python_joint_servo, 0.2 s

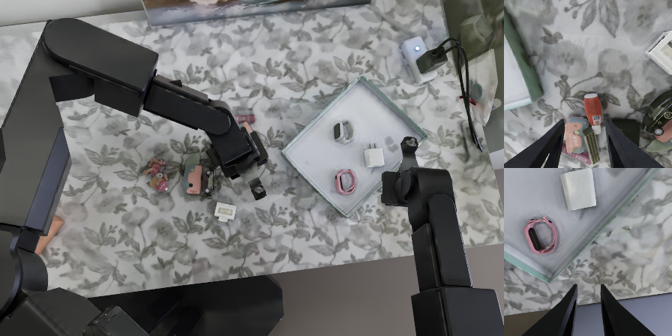R joints -79 31 99 -67 -87 -2 72, 547 -204 112, 1 0 -100, 58 -81 1, 25. L joints 76 -32 -102 95 48 -39 -51, 394 89 82, 8 -17 -98, -91 39 -14, 44. Camera 277 -22 947, 13 11 -99, 65 -76 0
right.servo_j([-1.375, 0.546, 1.728, -1.176, -1.520, -0.033, 1.259])
right.gripper.move(0.025)
left.servo_j([1.326, -0.554, -1.788, 1.663, 0.833, -0.686, -0.892])
left.gripper.move(0.044)

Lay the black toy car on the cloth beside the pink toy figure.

left.servo_j([1.357, -0.587, -1.834, 1.783, 0.770, -0.857, -0.919])
left.gripper.move(0.040)
